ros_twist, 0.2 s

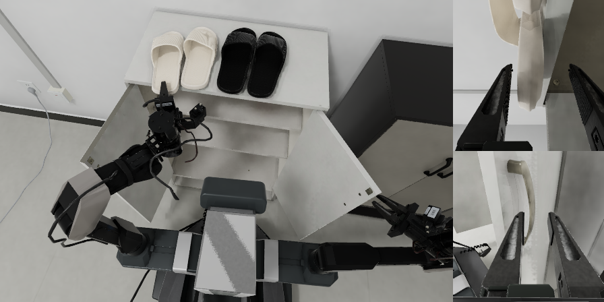R 129 -396 -105, 62 78 1, 78 -62 0, 22. L 362 214 -1, 97 26 0, 0 0 -100, 49. Camera -113 10 576, 46 3 -89, 9 -100 2

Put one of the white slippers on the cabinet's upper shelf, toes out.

right_twist: {linear: {x: 0.000, y: 0.000, z: 0.000}, angular: {x: 0.00, y: 0.00, z: 0.00}}
right_gripper: {position: 0.024}
left_twist: {linear: {x: -0.001, y: 0.004, z: 0.024}, angular: {x: -0.04, y: -0.02, z: 0.02}}
left_gripper: {position: 0.006}
